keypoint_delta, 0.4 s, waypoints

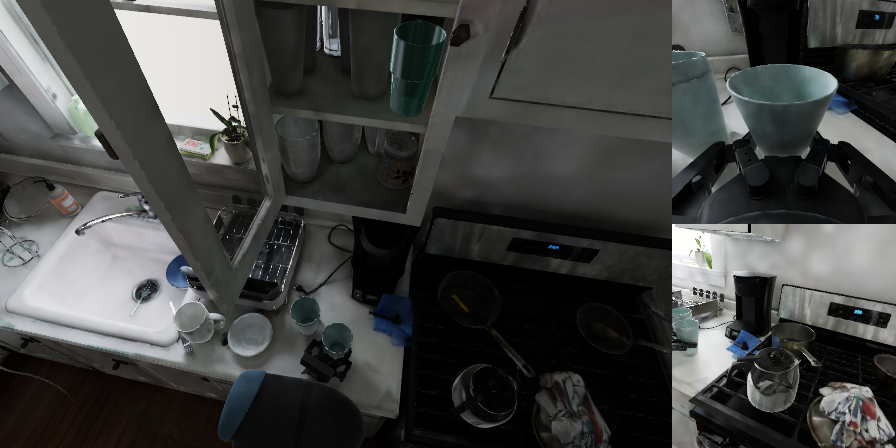R 11 1079 342, 48 37 79, 85 1 -52, 65. Camera 1131, 0 80 60, 100 0 0

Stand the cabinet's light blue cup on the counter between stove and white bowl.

R500504500534500480466499521
